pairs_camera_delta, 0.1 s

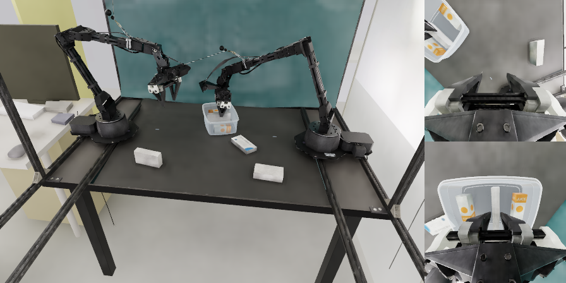R 39 -139 1303, -14 84 52, -17 -53 83, 21. L -180 -170 1122, 15 87 46, -54 46 -70, 63. Camera 665, 0 -83 -55

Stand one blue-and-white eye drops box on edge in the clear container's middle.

R: position x=+7 y=-27 z=-18 rotation rx=+0.6 ry=-0.4 rz=+0.6 grip=-1 | L: position x=+28 y=+9 z=+3 rotation rx=+0.0 ry=+2.1 rz=+1.3 grip=+1
